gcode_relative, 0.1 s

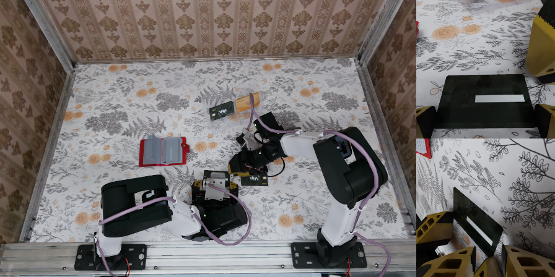R 251 -56 27, -13 72 -68, 11 -67 -73, 23. L 213 4 11, 90 -8 -43, -9 -100 0, 85. Camera -162 -1 947, 50 3 -86, 0 -100 -3

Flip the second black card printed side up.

T1 G91 G1 X0.0 Y0.0 Z0.0 A0.0 B0.0 C0.0 S24.0
T2 G91 G1 X0.0 Y0.3 Z0.4 A-0.7 B0.0 C-0.2 S83.2
